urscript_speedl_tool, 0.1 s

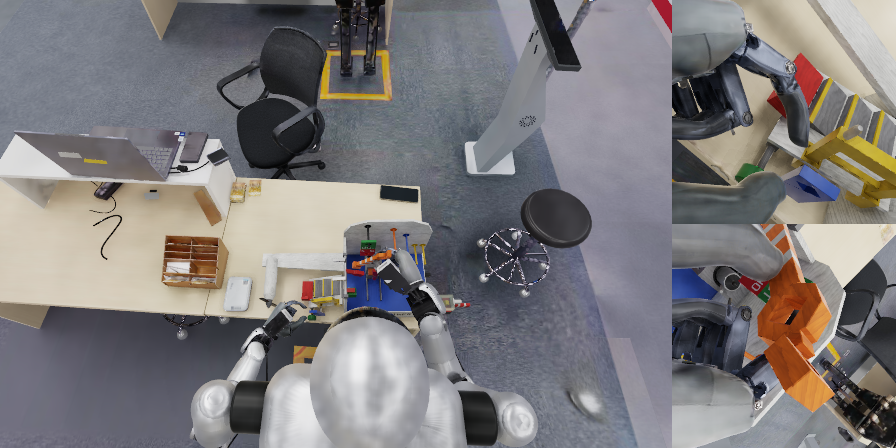R 96 953 404, -86 45 25, 14 -25 96, 8, tips 41 133 93, 40 146 114, 15 109 55, -1 115 59, -24 114 57. L -125 1216 321, 95 30 9, 9 3 -100, 24, tips 41 -121 89, 43 -143 127, 17 -105 64, 1 -110 63, -23 -110 63. Camera 1316, -1 88 47, 100 1 0

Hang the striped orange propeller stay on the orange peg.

speedl(in_tool([0.000, 0.000, 0.000, 0.00, 0.00, 0.00]), a=5) # right
rq_move(255) # right
set_thumb([0.000, 0.000, 0.000]) # right
set_index([0.000, 0.000, 0.000]) # right
set_middle([0.000, 0.000, 0.000]) # right
set_ring([0.000, 0.000, 0.000]) # right
set_little([0.000, 0.000, 0.000]) # right
speedl(in_tool([0.000, 0.000, 0.000, 0.00, 0.00, 0.00]), a=5) # left
rq_move(174) # left
set_thumb([0.000, 0.000, 0.000]) # left
set_index([0.000, 0.000, 0.000]) # left
set_middle([0.000, 0.000, 0.000]) # left
set_ring([0.000, 0.000, 0.000]) # left
set_little([0.000, 0.000, 0.000]) # left
